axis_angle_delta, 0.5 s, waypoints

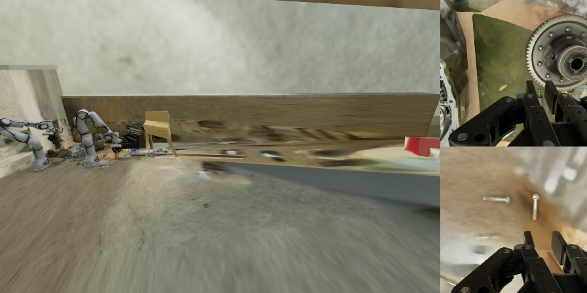R 75 -611 83, 9 9 -99, -14 99 8, 27. L 331 283 214, 0 0 -100, -1 100 0, 17. Camera -2819 -1555 1229, 92 -17 -36, -19 -98 0

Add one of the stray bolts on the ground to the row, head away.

right position: -0.1 0.3 -1.4; rotation: -0.67 0.20 0.71 0.6; gripper: 2.7
left position: -0.1 0.0 0.1; rotation: -0.16 0.83 -0.53 0.2; gripper: 1.7
